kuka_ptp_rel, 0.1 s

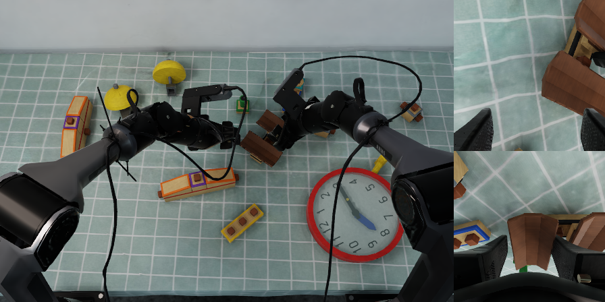R joints 15 113 -67 36 30 -66, 405 -119 45, 29 39 -87, -80 60 1, 52. L joints -31 108 -69 -45 30 11, 357 8 84, 25 -52 -82, -18 -85 49, 54. Camera -7 -3 852, 40 0 -92, 1 -100 0

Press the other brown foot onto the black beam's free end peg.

R: PTP_REL {A1 0.09, A2 0.20, A3 -0.22, A4 -0.49, A5 0.11, A6 0.40}
R: GRIP(48.2)
L: GRIP(55.4)
